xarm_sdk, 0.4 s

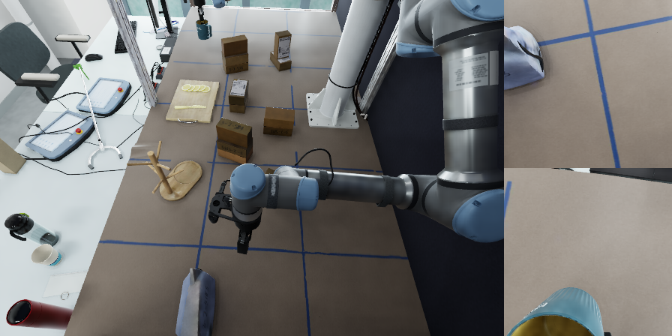R 781 -619 147, -1 9 -100, 17 -98 -9, 7. L 421 826 226, 0 3 -100, -17 -98 -3, 87. Camera 408 1111 1003, 1 -57 -82, -100 -3 1
right.set_servo_cartesian([781.3, -618.8, 147.0, -174.8, 0.0, 9.5])
right.set_gripper_position(67)
left.set_servo_cartesian([421.3, 826.1, 225.5, -178.2, 0.6, -10.0])
left.set_gripper_position(844)

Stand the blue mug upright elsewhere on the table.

right.set_servo_cartesian([780.9, -618.7, 123.1, -174.8, 0.0, 9.6])
right.set_gripper_position(5)
